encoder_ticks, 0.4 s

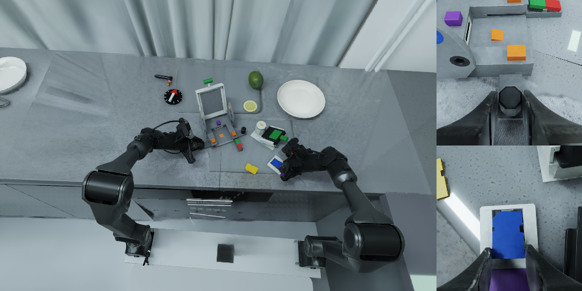R joints 3 78 -44 33 49 -67, 266 -194 22, 25 41 -88, 76 -64 -9, 27. L joints -5 93 -49 -71 46 111, 333 117 29, 33 -69 -64, -91 -42 0, 18. Camera -115 28 873, 47 2 -88, 6 -100 1
2086,2938,1546,2429,2602,1291,27,1991,3101,1490,1235,2567,3307,18

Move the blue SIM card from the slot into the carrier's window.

2133,2922,1566,2399,2530,1317,0,1993,3104,1490,1241,2570,3306,0
